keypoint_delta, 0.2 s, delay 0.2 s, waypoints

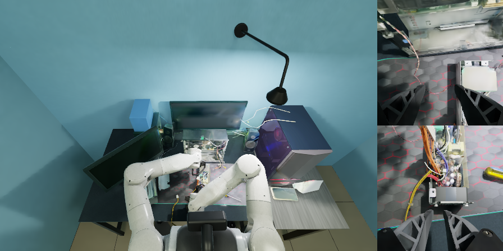R 49 1089 327, 7 91 41, 99 0 -16, 17. L 28 1042 536, 5 94 33, 99 0 -14, 42. Camera 1165, -1 76 65, 100 1 0

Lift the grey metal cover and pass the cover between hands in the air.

R500500501503502498494502499 L475502497494500500502500496
